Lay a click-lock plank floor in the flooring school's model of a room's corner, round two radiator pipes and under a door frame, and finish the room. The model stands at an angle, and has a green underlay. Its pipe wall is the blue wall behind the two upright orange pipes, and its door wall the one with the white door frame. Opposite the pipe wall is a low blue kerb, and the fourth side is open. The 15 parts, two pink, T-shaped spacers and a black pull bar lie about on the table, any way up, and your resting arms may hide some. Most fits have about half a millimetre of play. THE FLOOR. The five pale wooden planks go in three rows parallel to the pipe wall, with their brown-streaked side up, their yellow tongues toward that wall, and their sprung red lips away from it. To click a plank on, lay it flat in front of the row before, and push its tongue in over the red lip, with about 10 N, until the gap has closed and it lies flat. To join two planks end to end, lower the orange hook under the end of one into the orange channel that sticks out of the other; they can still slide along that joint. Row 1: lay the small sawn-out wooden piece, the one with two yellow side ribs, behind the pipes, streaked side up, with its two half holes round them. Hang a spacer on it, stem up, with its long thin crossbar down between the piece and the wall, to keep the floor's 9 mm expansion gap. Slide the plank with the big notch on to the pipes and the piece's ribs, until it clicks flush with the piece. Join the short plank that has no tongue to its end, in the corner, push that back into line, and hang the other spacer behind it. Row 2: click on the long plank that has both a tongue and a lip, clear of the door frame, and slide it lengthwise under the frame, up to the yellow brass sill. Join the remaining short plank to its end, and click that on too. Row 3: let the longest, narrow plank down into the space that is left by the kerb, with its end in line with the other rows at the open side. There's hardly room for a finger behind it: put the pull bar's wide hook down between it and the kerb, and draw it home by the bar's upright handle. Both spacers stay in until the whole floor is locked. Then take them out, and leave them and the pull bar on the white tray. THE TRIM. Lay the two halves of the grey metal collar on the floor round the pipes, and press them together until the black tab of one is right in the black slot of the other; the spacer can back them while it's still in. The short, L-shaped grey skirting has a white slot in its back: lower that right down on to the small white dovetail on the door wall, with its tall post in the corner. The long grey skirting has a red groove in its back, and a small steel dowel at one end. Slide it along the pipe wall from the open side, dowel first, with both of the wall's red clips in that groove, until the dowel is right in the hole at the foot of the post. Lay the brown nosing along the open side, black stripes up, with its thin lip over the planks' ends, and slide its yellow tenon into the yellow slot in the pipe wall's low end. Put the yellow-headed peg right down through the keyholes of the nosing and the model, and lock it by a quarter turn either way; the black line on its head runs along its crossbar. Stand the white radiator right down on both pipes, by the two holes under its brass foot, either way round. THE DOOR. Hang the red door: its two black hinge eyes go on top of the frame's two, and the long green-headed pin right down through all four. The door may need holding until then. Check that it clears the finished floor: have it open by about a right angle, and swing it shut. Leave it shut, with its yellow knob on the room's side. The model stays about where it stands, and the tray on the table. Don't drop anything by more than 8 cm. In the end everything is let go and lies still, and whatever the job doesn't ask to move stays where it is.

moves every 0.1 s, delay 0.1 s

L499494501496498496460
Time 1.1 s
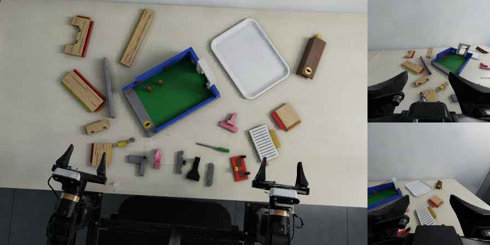C582 R573782260514514598599501486100 L427791269523528593597500476100

L499487501493496493460
L498485505483491483465
L498485508475486475484
L498492513468479467494
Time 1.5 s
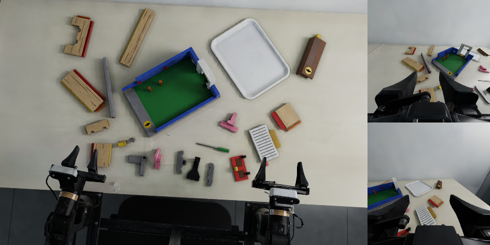C582 R573782260514514598599501486100 L426788270519540589598484486050

L497498516465474463500
L498506519464470462500
L500510520464467462500
L501516522465464464500
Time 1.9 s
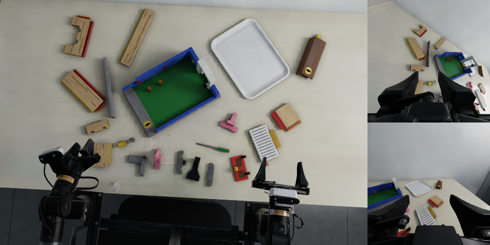C582 R573782260514514598599501486100 L425789276514568572581451531049

L500519523465462466500
L499525523465459468500
L499528523465459470500
L500533521466458473500
